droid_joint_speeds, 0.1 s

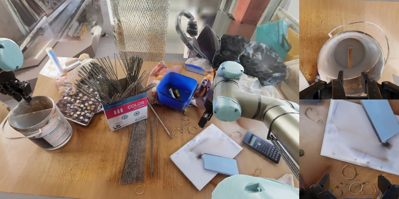R joints 77 -89 117 -119 -90 -67, 469 -276 144, -1 0 -100, -82 57 0, 87. L joints 98 -97 100 -94 -90 8, 420 496 302, 0 1 -100, 0 100 1, 35. Camera 54 -40 789, 63 5 -77, 7 -100 0

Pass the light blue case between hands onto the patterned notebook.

[-0.49, -0.51, 0.70, -0.21, 0.01, -1.08, 0.00, 0.00, 0.00, 0.00, 0.00, 0.00, 0.00, 0.59]
